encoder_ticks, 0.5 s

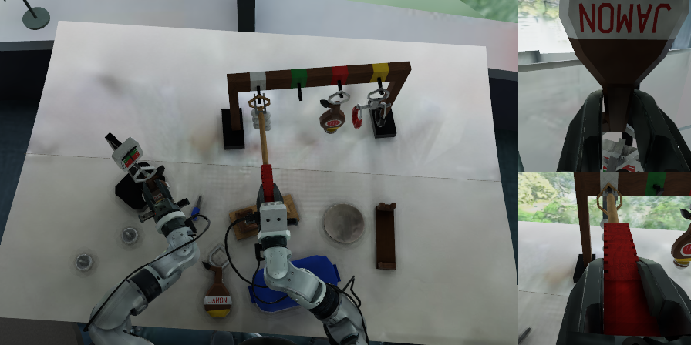R joints -54 -10 32 -14 47 39 -59, 399 19 215, 98 14 -10, 14 -99 0, 22. L joints -67 67 -76 -4 94 20 -71, 410 271 173, 83 54 -12, -55 84 0, 19. Camera 73 27 1132, 37 1 -93, 6 -100 1
1433,1938,2408,1892,2583,2493,1374,22,1288,2808,1187,2008,3113,2271,1237,19

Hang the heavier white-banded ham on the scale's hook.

1433,1940,2409,1896,2581,2488,1373,0,1338,2753,1171,2077,3152,2330,1257,6
